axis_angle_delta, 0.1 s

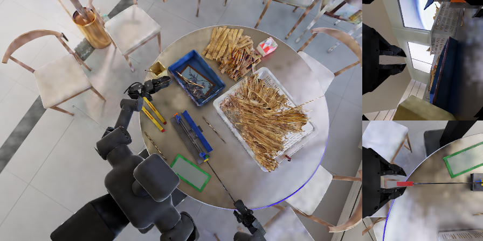R 286 -462 109, 1 12 -99, 100 -9 0, 37. L 447 437 201, 94 -32 11, 34 90 -27, 26. Camera 182 -24 1450, 13 16 -98, 78 -62 0

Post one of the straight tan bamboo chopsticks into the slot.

right position: 0.0 0.0 0.0; rotation: 0.28 0.64 -0.72 0.1; gripper: 3.8
left position: -5.8 0.3 0.2; rotation: 0.92 -0.19 -0.35 8.6; gripper: 2.6
